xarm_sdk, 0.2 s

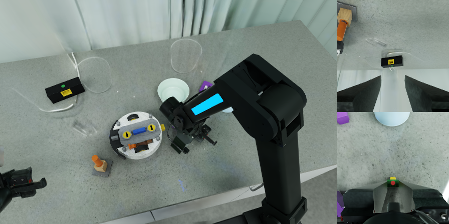R 339 -195 18, 25 -44 -86, -87 -49 -1, 19. L 249 302 213, 71 -6 -71, 9 100 0, 36. Camera 28 15 713, 50 -15 -85, -26 -96 1
right.set_servo_cartesian([338.8, -194.7, 17.6, -179.6, -30.6, -61.0])
right.set_gripper_position(196)
left.set_servo_cartesian([249.3, 301.8, 213.1, 179.8, 45.1, 174.6])
left.set_gripper_position(366)

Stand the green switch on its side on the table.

right.set_servo_cartesian([334.2, -196.3, 36.1, -180.4, -30.1, -60.6])
right.set_gripper_position(0)
left.set_servo_cartesian([249.3, 301.7, 213.1, 179.8, 45.2, 174.5])
left.set_gripper_position(373)
